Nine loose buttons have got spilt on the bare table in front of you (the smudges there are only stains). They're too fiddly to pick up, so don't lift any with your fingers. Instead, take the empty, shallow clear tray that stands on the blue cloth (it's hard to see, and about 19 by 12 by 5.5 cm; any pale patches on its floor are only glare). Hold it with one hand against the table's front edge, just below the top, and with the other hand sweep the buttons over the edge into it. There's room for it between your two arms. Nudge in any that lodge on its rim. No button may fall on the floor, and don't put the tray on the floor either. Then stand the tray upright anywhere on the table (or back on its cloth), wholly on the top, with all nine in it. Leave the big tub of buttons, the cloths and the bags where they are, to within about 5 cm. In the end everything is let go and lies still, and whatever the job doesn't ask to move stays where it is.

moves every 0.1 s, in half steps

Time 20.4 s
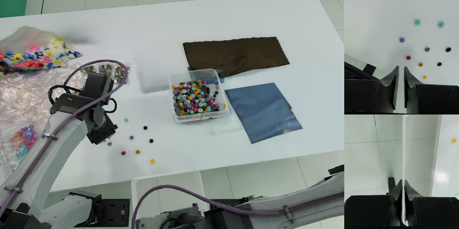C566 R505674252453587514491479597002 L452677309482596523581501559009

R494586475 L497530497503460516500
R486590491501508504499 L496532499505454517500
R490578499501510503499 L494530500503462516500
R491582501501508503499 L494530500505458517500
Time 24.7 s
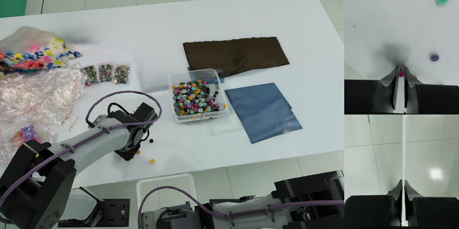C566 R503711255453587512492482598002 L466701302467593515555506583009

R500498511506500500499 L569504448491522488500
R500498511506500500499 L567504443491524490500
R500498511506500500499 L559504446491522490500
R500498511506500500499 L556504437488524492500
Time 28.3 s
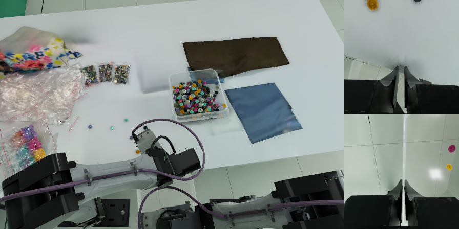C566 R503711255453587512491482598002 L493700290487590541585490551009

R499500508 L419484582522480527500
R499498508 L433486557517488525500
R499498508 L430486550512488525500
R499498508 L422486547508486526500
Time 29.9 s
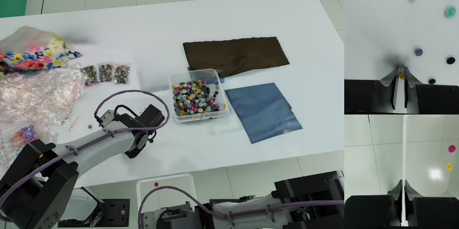C566 R503711255453587512491482598002 L470701306468591528564499577009

R499498508 L594504435490524480500
R499498508 L566504449491516484500
R499498508 L560502445490516486500
R499498508 L560502436489518488500
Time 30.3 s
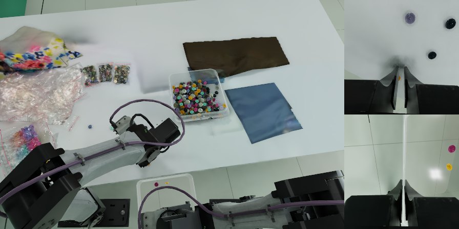C566 R503711255453587512491482598002 L480701300475591532574496567009

R499498508 L551504444489514490500
R499498508 L548504434487516489500
R499498508 L546504429488518492500
R499498508 L539504435487516494500
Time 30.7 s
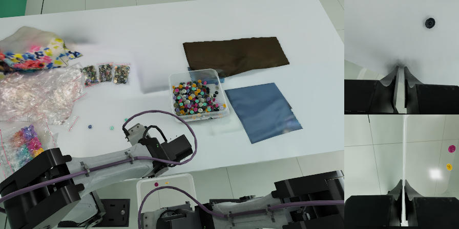C566 R503711255453587512491482598002 L489701292482592535582494557009

R499498508 L536504428487518494500
R499498508 L533504425487518495500
R499498508 L526504433486516497500
R499498508 L507482460487504500500
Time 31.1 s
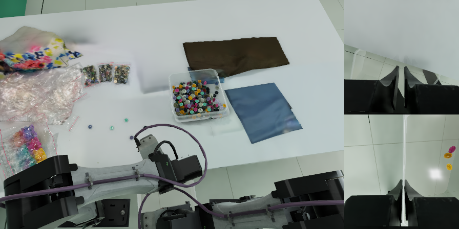C566 R503711255453587512491482598002 L495701282489593535588493546009

R499498508 L491458495491492501500
R499498508 L480446527494482504500
R499498508 L481436555497474501500
R499498508 L482446553497476501500
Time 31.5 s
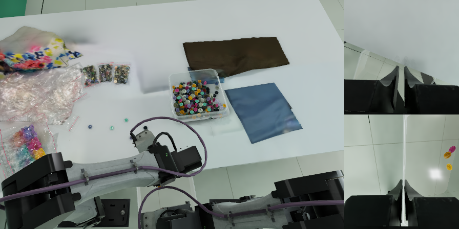C566 R503711255453587512491482598002 L493697287484593532583496555009

R499498508 L470458555499478504500
R499498508 L460470560497478508500
R499498508 L459474564499478508500
R499498508 L455478567499478508500
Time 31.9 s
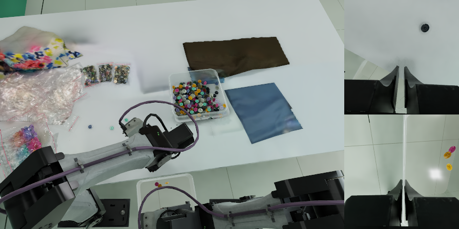C566 R503711255453587512491482598002 L488694295478593529575497566009

R499498508 L449482567499478510500
R499498508 L449482563499480510500
R499498508 L444482563498480512500
R499498508 L438482561498480512500
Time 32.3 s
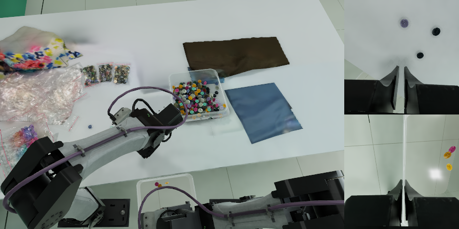C566 R503711255453587512491482598002 L479694306470592525563499578009

R499498508 L438482557498480512500
R499498508 L431482552498480512500
R499498508 L428480549496480511500
R499498508 L428482549496480511500
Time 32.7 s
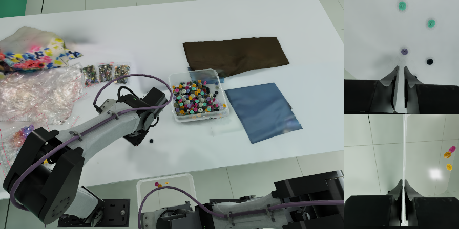C566 R503712255453587512491482598002 L469693315463591520550502586009

R499498508 L448482533497490509500
R499498508 L458494523495494507500
R499498508 L464502519495496507500
R499498508 L463508521495494507500
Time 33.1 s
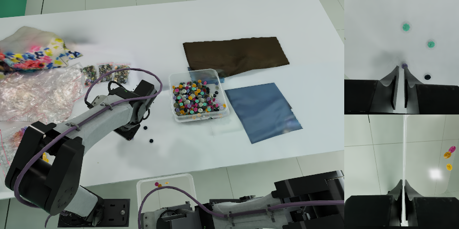C566 R503712255453587512491482598002 L462694318459590515545506589009

R499498508 L469506521498494506500
R499498508 L482506521
R499498508 L490508518
R499498508 L492510516
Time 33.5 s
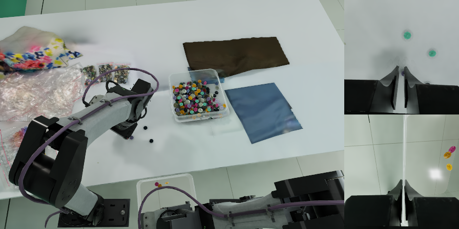C566 R503712255453587512491482598002 L460696319457589514542506590009

R499498508 L492514512
R499498508 L489518507
R499498508 L490520505
R499498508 L489514507
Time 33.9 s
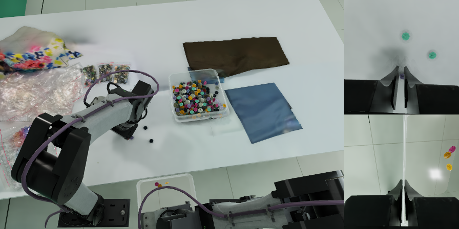C566 R503712255453587512491482598002 L460699319457589514542506590009

R500498506 L491508507
R499498508 L489502507
R499498508 L490500505
R499498508 L488500504
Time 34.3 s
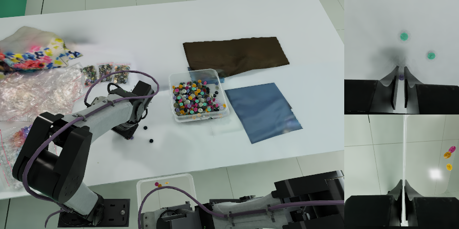C566 R503712255453587512491482598002 L460700320458589515542505590009

R500498506 L489500502
R499498508 L490500503
R499498508 L495500502
R499498508
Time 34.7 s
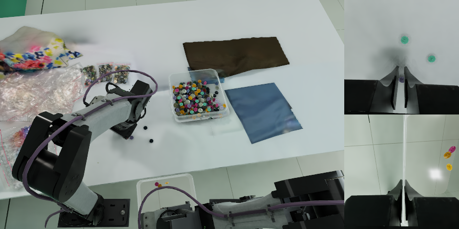C566 R503712255453587512491482598002 L459700320457589514543506590009

R499498508
R499498508
R500498506
R500498506
R499498508
R499498508 L518506496495500483500
R499498508 L534512488488500468500
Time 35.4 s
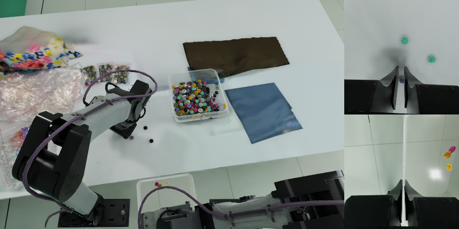C566 R503712255453587512491482598002 L459700320458590513543507590009

R499498508 L558510478488504468500
R500498506 L576508469491508476500
R499498508 L592504460495518483500
R499498508 L604502450496524486500
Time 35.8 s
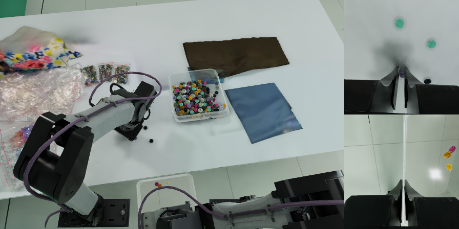C566 R503712255453587512491482598002 L467701318466593514550505587009

R499498508 L583504455496518488500
R500498506 L575504450495516490500
R499498508 L574502445494518492500
R499498508 L565502448494516492500
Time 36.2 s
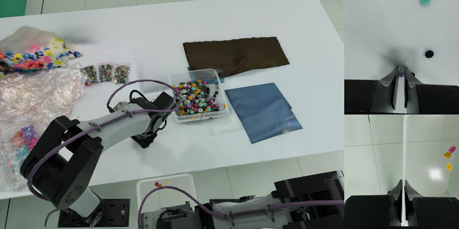C566 R503712255453587512491482598002 L479701312470593519562504579009

R499498508 L565502440494516494500
R499498508 L563502435494518494500
R499498508 L555502439493516495500
R500498506 L553502432491518495500
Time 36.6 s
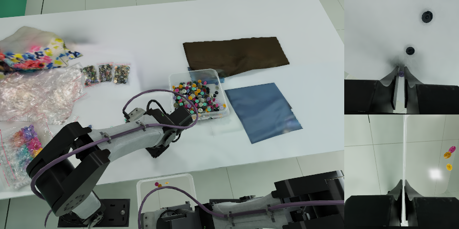C566 R503712255453587512491482598002 L488701305474594523571502570009

R499498508 L551502427493518495500
R499498508 L543502432492516497500
R500498506 L542502423491516497500
R499498508 L539502418490518499500
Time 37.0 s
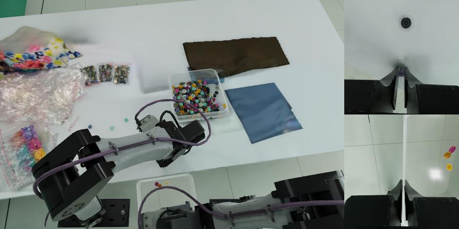C566 R503712255453587512491482598002 L496701298478594527580501560009

R499498508 L533502425490516499500
R499498508 L529502417490518499500
R499498508 L526502414491518501500
R500498506 L519502420491516501500
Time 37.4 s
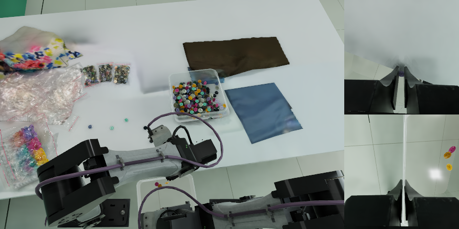C566 R503712255453587512491482598002 L503701287483594530587500549009

R499498508 L496500469498504506500
R499498508 L471496524507490509500
R499498508 L456494559517484512500
R499498508 L460494554517488512500
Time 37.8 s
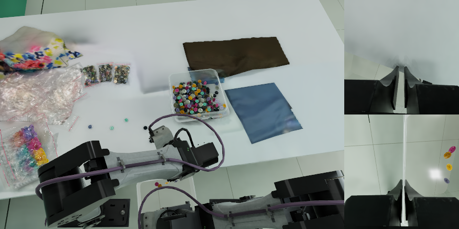C566 R503712255453587512491482598002 L502700291481592534586499551009

R499498508 L458494555515490512500
R499498508 L454494560513488511500
R499498508 L447492573515486512500
R499498508 L458494555512490508500
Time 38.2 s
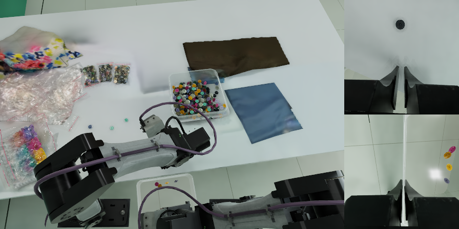C566 R503712255453587512491482598002 L495699301473588538581499558009

R499498508 L458494553511492510500
R499498508 L453492556511490510500
R499498508 L443490565513486511500
R499498508 L454492552512490508500
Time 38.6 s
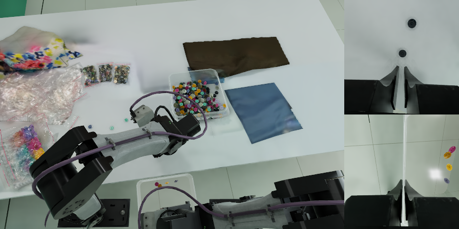C566 R503712255453587512491482598002 L487698311466585541576500565009

R500498506 L453496549507488505500
R500498506 L449500550502486501500
R499498508 L451502544498486499500
R500498506 L468510525489488488500
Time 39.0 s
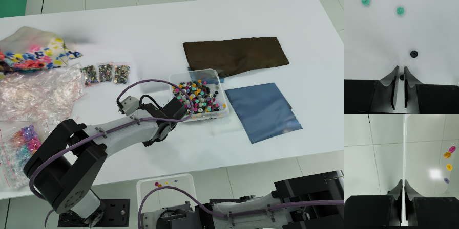C566 R503712255453587512491482598002 L479698319462584538570499572009

R500498506 L489518507479490476500
R499498508 L520520486475496468500
R499498508 L542520470473500463500
R500498506 L571514453481508470500
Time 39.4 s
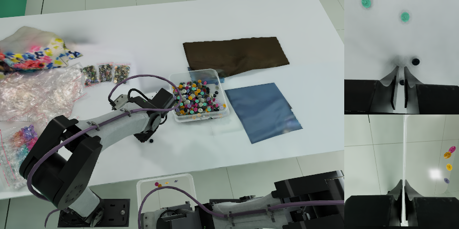C566 R503712255453587512491482598002 L476700320467590529565499576009

R500498506 L584510442487512476500
R499498508 L592506430493518485500
R499498508 L590504425494520487500
R500498506 L569504435495514490500
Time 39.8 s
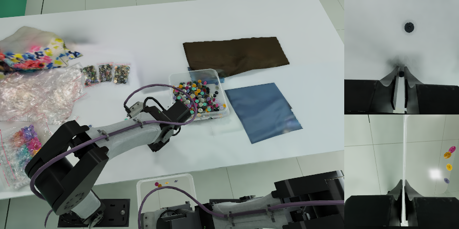C566 R503712255453587512491482598002 L490701311478593530575496566009

R500498506 L560504432494514492500
R499498508 L557504427494514494500
R499498508 L553504427494514494500
R500498506 L549504420491516495500
